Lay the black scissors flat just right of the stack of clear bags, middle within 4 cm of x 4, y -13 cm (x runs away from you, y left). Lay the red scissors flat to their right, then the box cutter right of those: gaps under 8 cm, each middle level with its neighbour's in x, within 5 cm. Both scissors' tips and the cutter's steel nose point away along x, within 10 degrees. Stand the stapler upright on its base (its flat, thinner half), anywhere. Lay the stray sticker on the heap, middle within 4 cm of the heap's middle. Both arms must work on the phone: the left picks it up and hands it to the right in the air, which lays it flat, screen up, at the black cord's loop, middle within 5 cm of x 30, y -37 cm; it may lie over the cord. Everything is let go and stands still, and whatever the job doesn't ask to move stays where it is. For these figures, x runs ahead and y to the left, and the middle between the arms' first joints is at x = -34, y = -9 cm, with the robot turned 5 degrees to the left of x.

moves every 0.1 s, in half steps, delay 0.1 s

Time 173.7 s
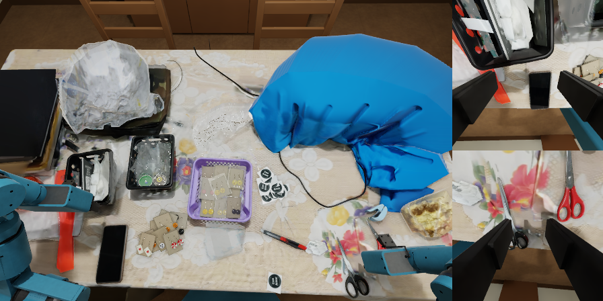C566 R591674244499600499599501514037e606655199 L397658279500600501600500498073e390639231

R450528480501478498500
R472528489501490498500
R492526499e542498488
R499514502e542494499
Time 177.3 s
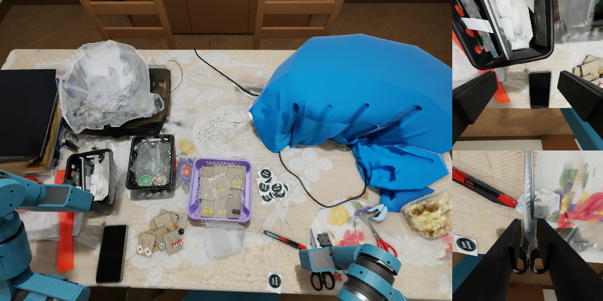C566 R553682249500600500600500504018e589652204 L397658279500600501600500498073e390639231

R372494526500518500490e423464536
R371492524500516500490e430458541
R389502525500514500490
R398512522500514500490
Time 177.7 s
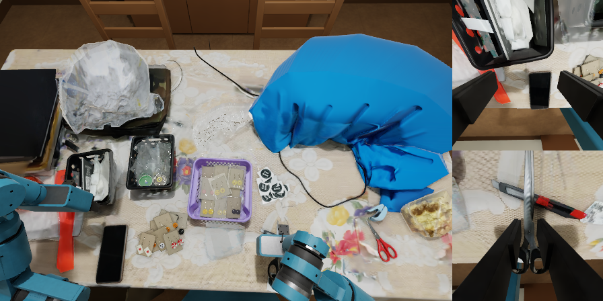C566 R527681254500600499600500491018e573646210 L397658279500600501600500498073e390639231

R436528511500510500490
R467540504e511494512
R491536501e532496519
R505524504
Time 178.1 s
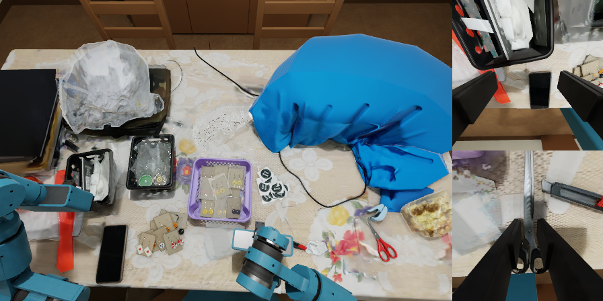C566 R518688256500600500599500486018e568643212 L397658279500600501600500498073e390639231

R502512501500500500514
R500504500500500500514
R500500500500500500509
hold
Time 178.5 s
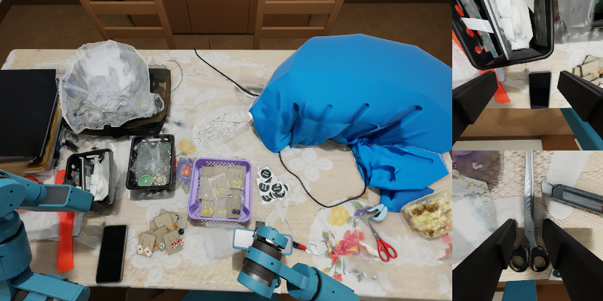C566 R518689256500600500599500486031e570643213 L397658279500600501600500498073e390639231

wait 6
R501476498
R501452498
R516442463502504501520
R534438427502506501520e527514494
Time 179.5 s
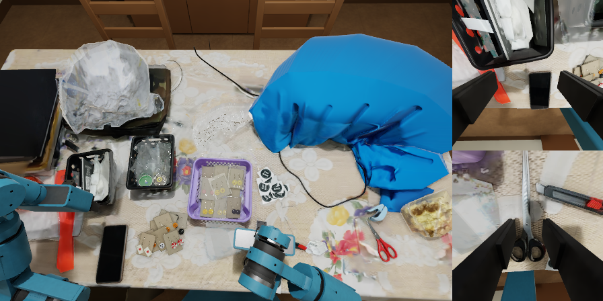C566 R520681253500600500599500485041e571643212 L397658279500600501600500498073e390639231

R541464404500506500510e539528477
R549486398500508500500
R539506410500506500500
R531518428500504500500
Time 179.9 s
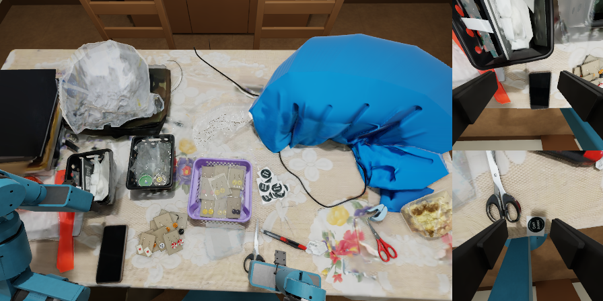C566 R528677233500600500598500480051e576649206 L397658279500600501600500498073e390639231

R517528459e540518481
R506534487e541506503
R506518502
R502504501
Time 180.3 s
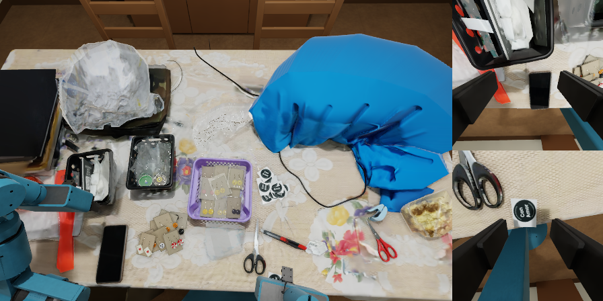C566 R531682228500600500598500478051e582653202 L397658279500600501600500498073e390639231

hold
hold
R493514502500498500500
R486526506500494500500
R492532504
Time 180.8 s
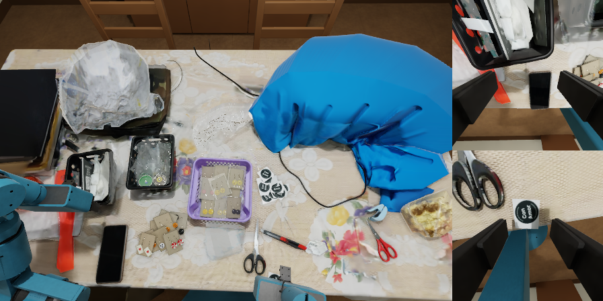C566 R529684229500600500598500481051e583653202 L397658279500600501600500498073e390639231

R499532502
R503524499e520500502
R503518499e519498506
R501510503
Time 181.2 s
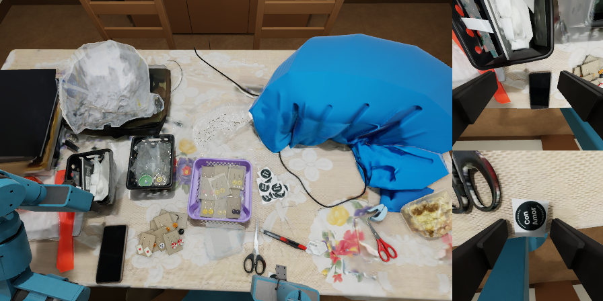C566 R529690229500600500598500481051e585653202 L397658279500600501600500498073e390639231

hold
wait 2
R502502501
R502504501
hold
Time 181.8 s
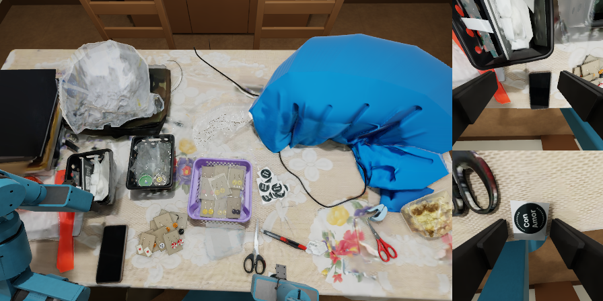C566 R529690229500600500598500481051e586653202 L397658279500600501600500498073e390639231

hold
R500500500500500500482
R500500500500500500482
R500500500500500500492
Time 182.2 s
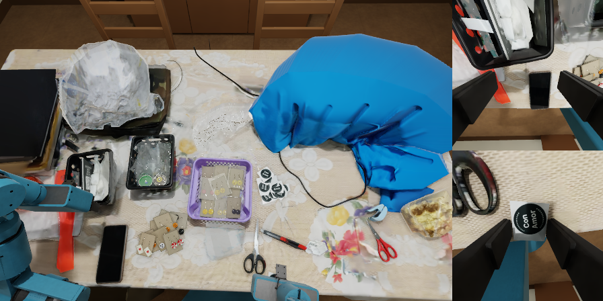C566 R529690229500600500598500481037e586653202 L397658279500600501600500498073e390639231

hold
hold
hold
R500500500500500500506
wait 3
R500500500500500500514
R500500500500500500514
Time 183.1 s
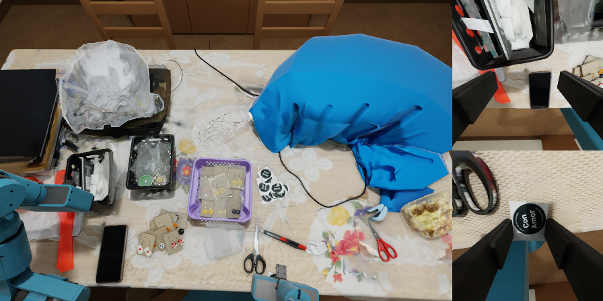C566 R529690229500600500598500481044e586653202 L397658279500600501600500498073e390639231

R500500500500500500507
hold
hold
hold
R500502500
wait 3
R500502500500500500482
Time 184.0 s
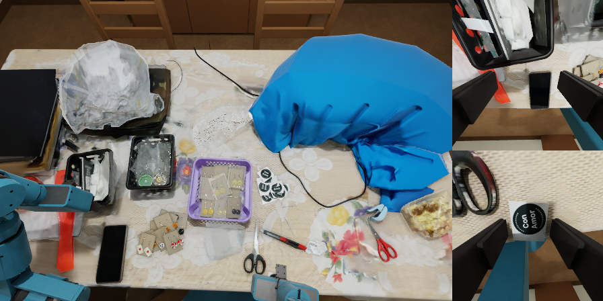C566 R529690229500600500598500481051e586653202 L397658279500600501600500498073e390639231

R500502500500500500482
R500500500500500500492
hold
hold
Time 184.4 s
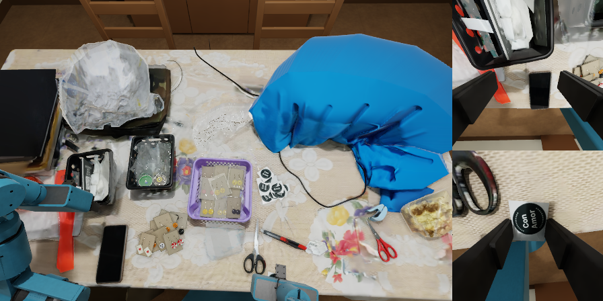C566 R529691229500600500598500481037e586653203 L397658279500600501600500498073e390639231

hold
R500500500500500500506
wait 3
R500476506500502500500
R501452511499504502500
R505456558499524502500
R511470604500542500500
R515482624502548501500
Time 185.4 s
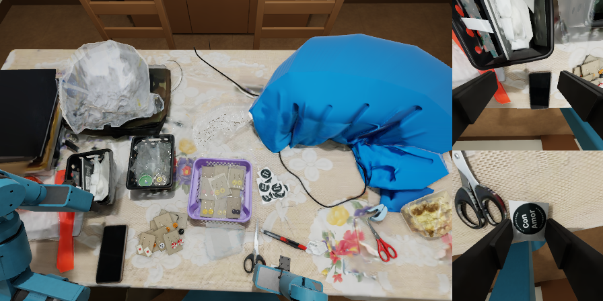C566 R531683240501600499594499465037e583648209 L397658279500600501600500498073e390639231

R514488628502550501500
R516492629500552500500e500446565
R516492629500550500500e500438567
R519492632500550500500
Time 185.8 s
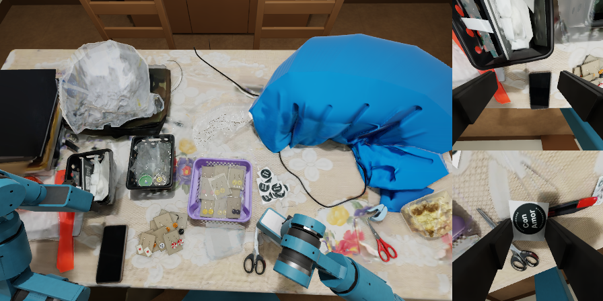C566 R534682267500600500574500432037e582638221 L397658279500600501600500498073e390639231

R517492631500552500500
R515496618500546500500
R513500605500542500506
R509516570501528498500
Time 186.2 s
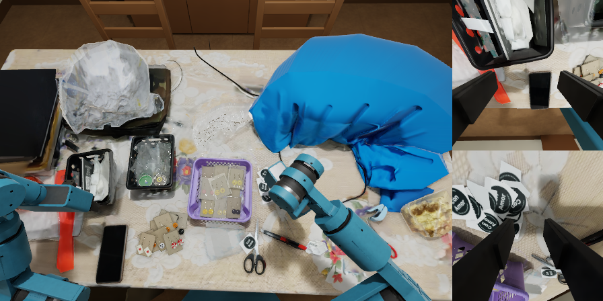C566 R538682292500600500545500411033e578626231 L397658279500600501600500498073e390639231

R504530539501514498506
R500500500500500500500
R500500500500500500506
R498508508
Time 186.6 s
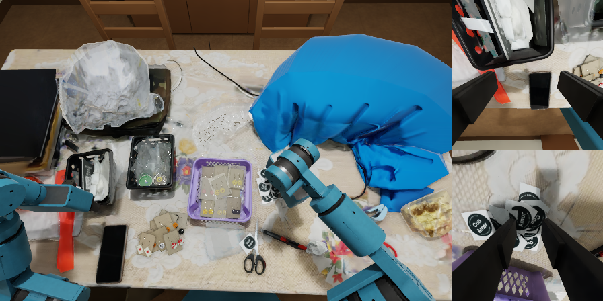C566 R537685297500600500541500409028e575621234 L397658279500600501600500498073e390639231

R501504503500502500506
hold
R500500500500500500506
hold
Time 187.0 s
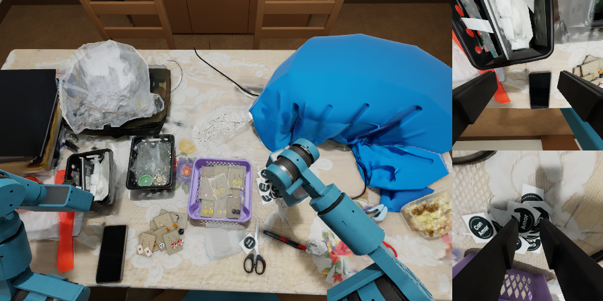C566 R538685297500600500540500408024e575621234 L397658279500600501600500498073e390639231

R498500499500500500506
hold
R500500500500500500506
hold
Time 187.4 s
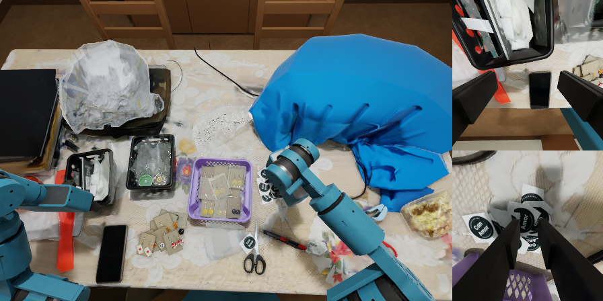C566 R538685297500600500540500408019e575621234 L397658279500600501600500498073e390639231

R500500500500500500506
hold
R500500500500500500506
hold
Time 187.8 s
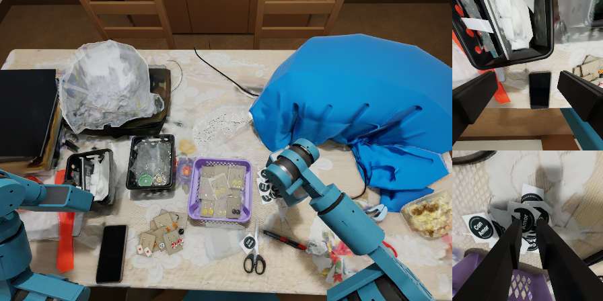C566 R538685297500600500540500408015e575621234 L397658279500600501600500498073e390639231

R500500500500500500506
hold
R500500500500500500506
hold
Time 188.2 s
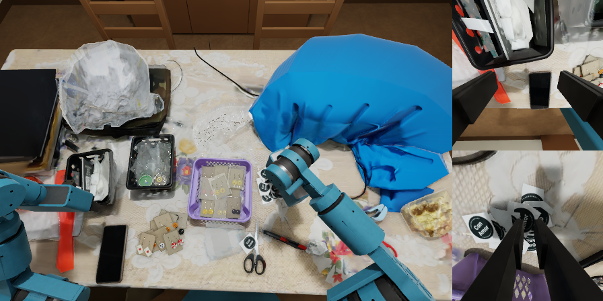C566 R538685297500600500540500408011e575621234 L397658279500600501600500498073e390639231

R500500500500500500506
hold
R500500500500500500506
hold
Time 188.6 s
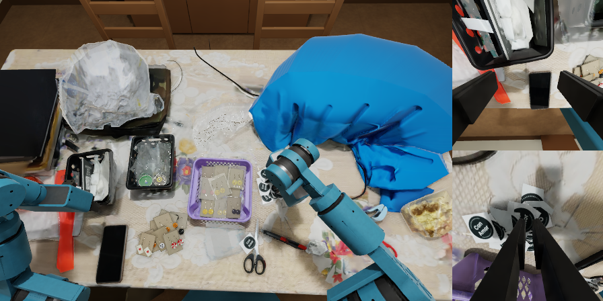C566 R538685297500600500540500408006e575621234 L397658279500600501600500498073e390639231

R500500500500500500506
hold
R500500500500500500506
hold
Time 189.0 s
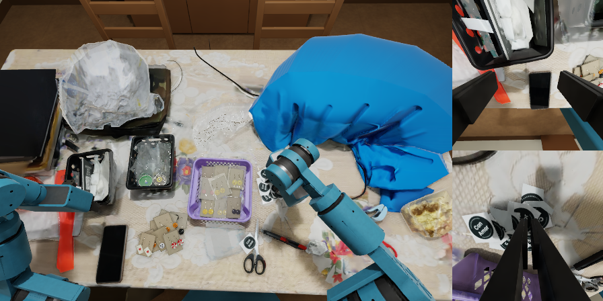C566 R538685297500600500540500408002e575621234 L397658279500600501600500498073e390639231

R500500500500500500506
hold
R500500500500500500506
hold
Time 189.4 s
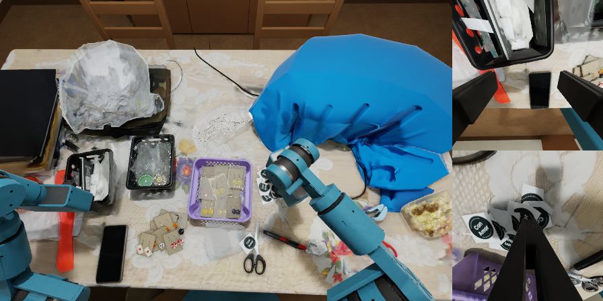C566 R538685297500600500540500408000e575621234 L397658279500600501600500498073e390639231

R500478500
R500456500
R481438475500494500540
R466428447500490500540
R449450423502486501540
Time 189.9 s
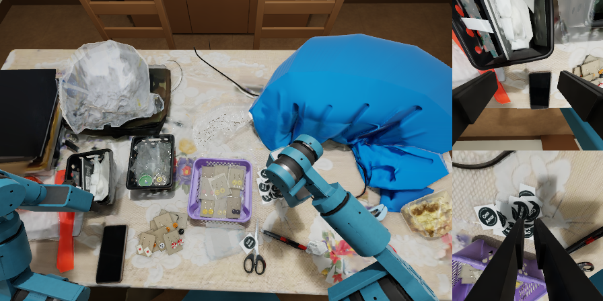C566 R535673291501600500543499410026e575621234 L397658279500600501600500498073e390639231

R438480405500482500525e491534474
R434492397499480502509e486532472
R437494400500480500500
R437504402500482500500
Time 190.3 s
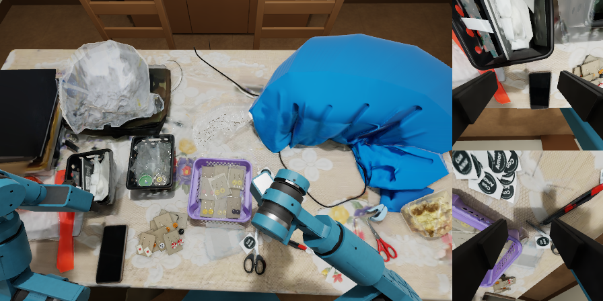C566 R522670271501600500555499416050e572627229 L397658279500600501600500498073e390639231

R438514405500484500500
R460540435500488500500e500524479
R478558464499492502500e520518490
R500550487
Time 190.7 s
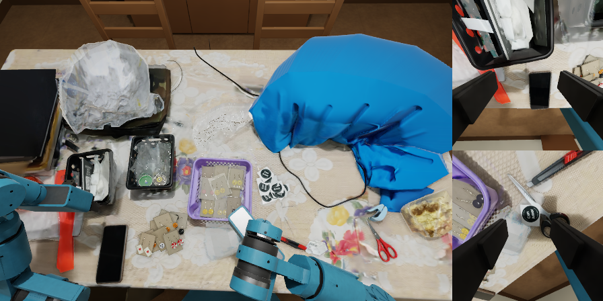C566 R513677257500600500562500421050e569633223 L397658279500600501600500498073e390639231

R501536496
R500518500
R501506498e508494509
Re508492509
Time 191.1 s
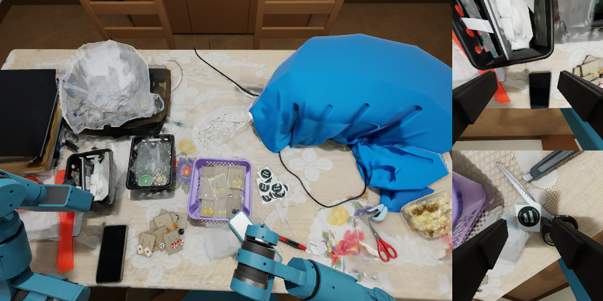C566 R512682256500600499562499422050e571635222 L397658279500600501600500498073e390639231

hold
hold
hold
R504508508494496494500
R508514515487492488500
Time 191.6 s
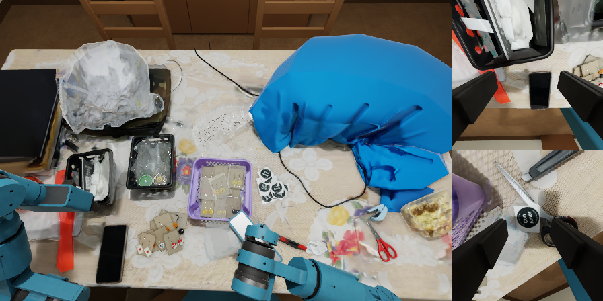C566 R513682257502600498563497423050e571633224 L397658279500600501600500498073e390639231

R506522513488494490500
R504528508494496494500e501480517
R504524501e510486514
R506518502
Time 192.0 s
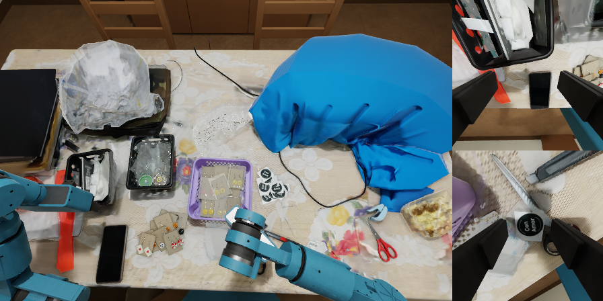C566 R514687258507599492566489426050e569629226 L397658279500600501600500498073e390639231

R502510501
hold
hold
hold
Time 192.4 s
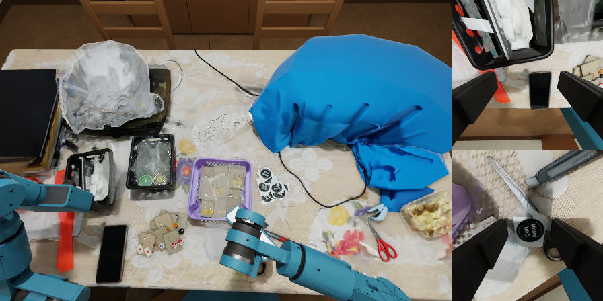C566 R514688258507599492566489425050e570629227 L397658279500600501600500498073e390639231

R501504498
R503510497
R503508499
hold
R500500500500500500482
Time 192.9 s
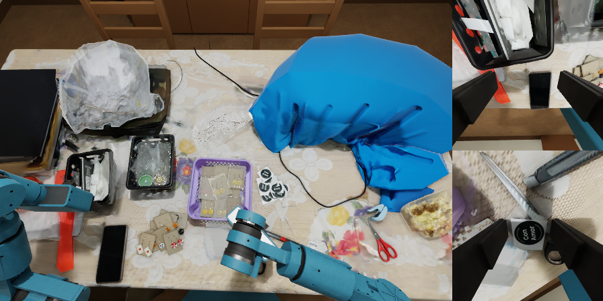C566 R514689258508599492566489425050e571629226 L397658279500600501600500498073e390639231

R500500500500500500482
R500500500500500500492
hold
hold
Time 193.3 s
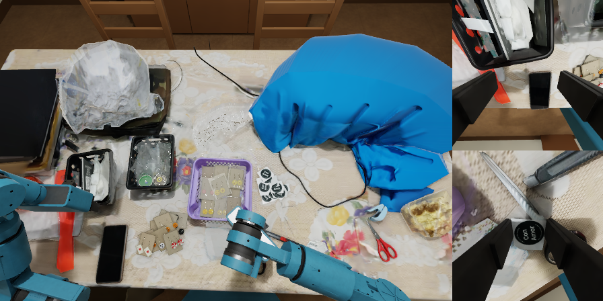C566 R514689258508599492566489425037e572629227 L397658279500600501600500498073e390639231

hold
R500500500500500500506
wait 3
R510480501
R520460502
R546458521506520506500
R570462537513538511500
R577474569512550508500
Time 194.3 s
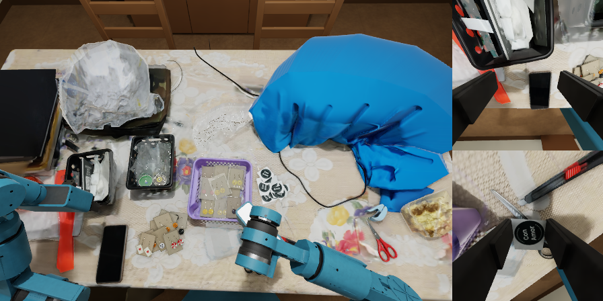C566 R523681262503600496555495416037e578629229 L397658279500600501600500498073e390639231

R570484596509560505500e548484520
R559492611504562501500
R551496617500560500500
R542504606500554500500
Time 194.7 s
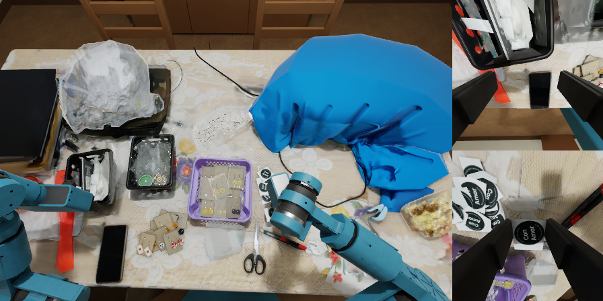C566 R536680284501600499513499401037e585625233 L397658279500600501600500498073e390639231

R537512594500548500500
R523526560500530500500
R509536530500514500500
R503534509
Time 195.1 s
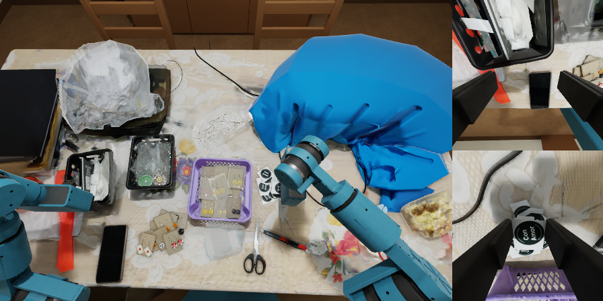C566 R541685298500600499488499401037e582619236 L397658279500600501600500498073e390639231

R502524501
R500512500500500500514
R500504500501500498514
R500500500501500498507
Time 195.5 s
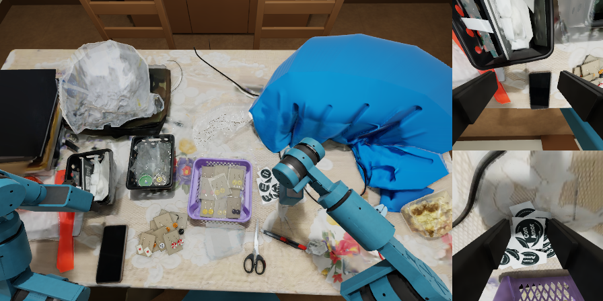C566 R541688298500600500488500401051e581619236 L397658279500600501600500498073e390639231

hold
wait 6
R501478498
R499458496
R496450461501508503495
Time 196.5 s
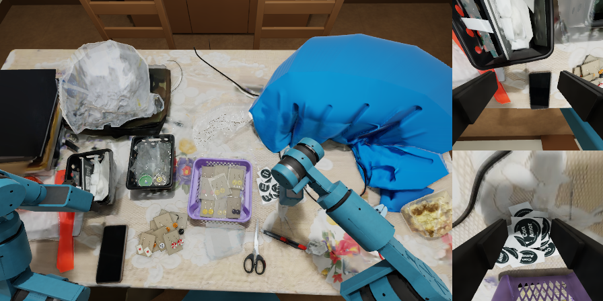C566 R541684297501600499488500401051e582621235 L397658279500600501600500498073e390639231

R497452424501516503495
R497472398500520500493
R495488385500522500493
R492496386499520502493
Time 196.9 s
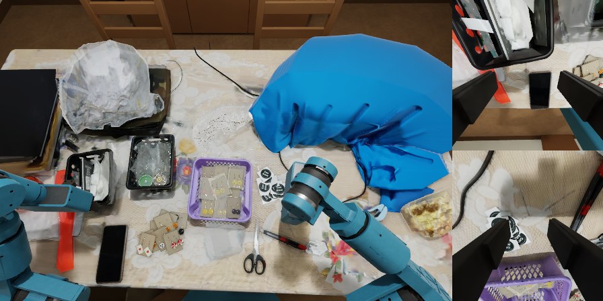C566 R540676277501600500473500404042e587630229 L397658279500600501600500498073e390639231

R495500391499520502493
R494512412500516500500
R495524431500510500500
R499528464
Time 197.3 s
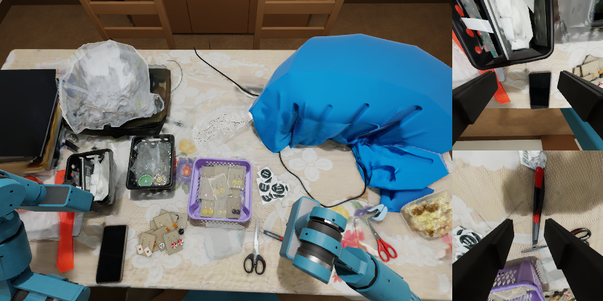C566 R540678259501600500461500408036e588640220 L397658279500600501600500498073e390639231

R499530489
R502516501
R500506500e510498503
R500500500
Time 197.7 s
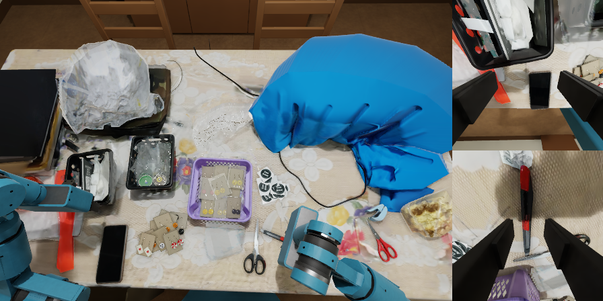C566 R539682257501600500461500408035e588643217 L397658279500600501600500498073e390639231

hold
hold
hold
R497514503
R496528507
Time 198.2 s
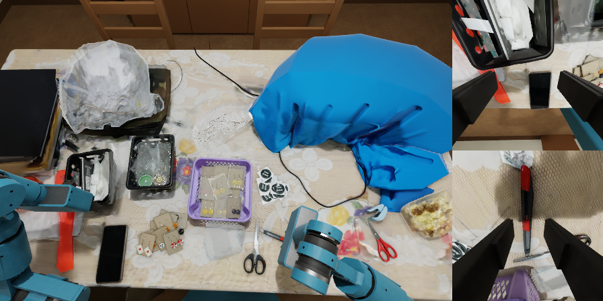C566 R539683258501600500461500408035e589643217 L397658279500600501600500498073e390639231

R497530503
R500528500
R501524498
R501518498
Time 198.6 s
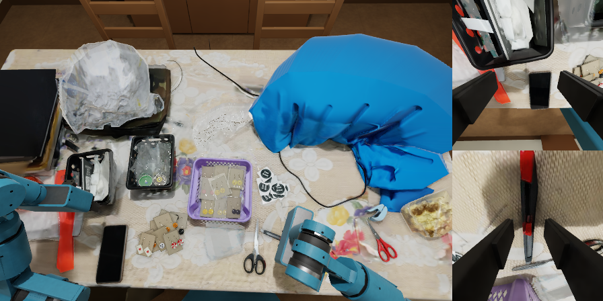C566 R539689258501600500461500408035e590644216 L397658279500600501600500498073e390639231

R501510498500498500464e511498504
R500502500500498500464e511496506
R503500503500500500476
R500500500500500500487
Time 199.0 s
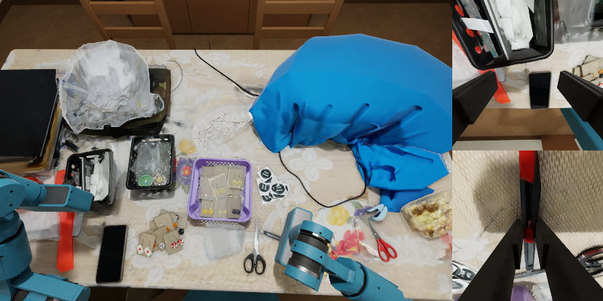C566 R539690258501600500462500408013e591644216 L397658279500600501600500498073e390639231

R500500500500500500487
R500500500500500500487
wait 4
R503476499500506500490
R503452497500510500490
R508460488499540502490
R516476478499570502490
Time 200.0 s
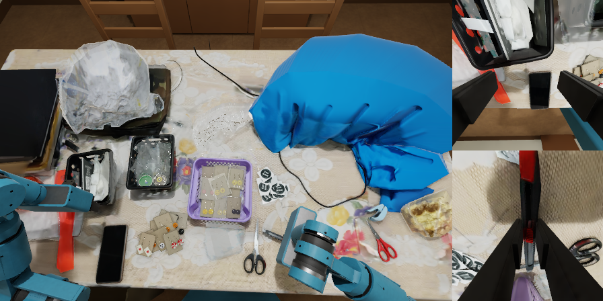C566 R541683257501600500448500415013e589645215 L397658279500600501600500498073e390639231

R518488470500582500490
R518492470500586500490
R516494469499584502490
R516496469499584502490
